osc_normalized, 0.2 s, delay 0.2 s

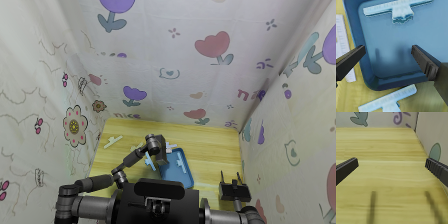R 306 -394 73, 91 2 -41, 2 -100 -1, 92. L 371 -3 71, 5 -31 -95, -99 -17 0, 65. Camera -91 -27 1310, 54 4 -84, 10 -99 2

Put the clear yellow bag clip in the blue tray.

[0.000, 0.000, 0.000, 0.000, 0.000, 0.000, -1.00, 0.081, 0.340, -0.018, 0.110, -0.012, -0.240, -0.42]
